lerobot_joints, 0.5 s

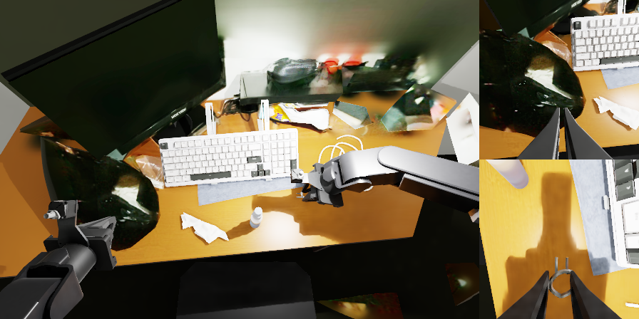R joints -36 46 74 -95 -37 33 44, 423 -158 71, 2 36 -93, 100 -6 0, 22. L joints -25 -61 -44 137 46 60 -7, 327 291 181, 77 -1 -64, -1 -100 1, 5. Torso joints 17. Base. Camera 218 24 625, 50 0 -87, -1 -100 0
{"right_j1.pos": -36.2, "right_j2.pos": 45.8, "right_j3.pos": 74.1, "right_j4.pos": -94.5, "right_j5.pos": -36.7, "right_j6.pos": 33.2, "right_j7.pos": 44.1, "right_grip.pos": 22, "left_j1.pos": -24.8, "left_j2.pos": -61.5, "left_j3.pos": -43.9, "left_j4.pos": 136.9, "left_j5.pos": 46.4, "left_j6.pos": 59.8, "left_j7.pos": -7.1, "left_grip.pos": 5, "t1.pos": 17.3, "forward.pos": 0.0, "left.pos": 0.0, "turn_left.pos": 0.0}

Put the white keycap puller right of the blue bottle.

{"right_j1.pos": -26.1, "right_j2.pos": 46.2, "right_j3.pos": 73.4, "right_j4.pos": -99.5, "right_j5.pos": -33.5, "right_j6.pos": 19.2, "right_j7.pos": 44.7, "right_grip.pos": 18, "left_j1.pos": -24.8, "left_j2.pos": -61.5, "left_j3.pos": -43.9, "left_j4.pos": 136.9, "left_j5.pos": 46.4, "left_j6.pos": 59.8, "left_j7.pos": -7.1, "left_grip.pos": 5, "t1.pos": 17.3, "forward.pos": 0.0, "left.pos": 0.0, "turn_left.pos": 0.0}
